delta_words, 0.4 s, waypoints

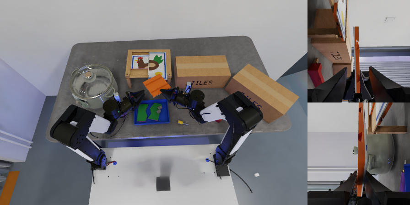R 27 699 439, -89 1 46, 0 100 -1, 8. L -70 697 426, 76 0 65, 0 -100 0, 30. Camera 862, -2 88 47, 100 2 0

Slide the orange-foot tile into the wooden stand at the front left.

R up 1 tipaway 0 close 8 L right 32 down 1 away 27 tipaway 0 open 1
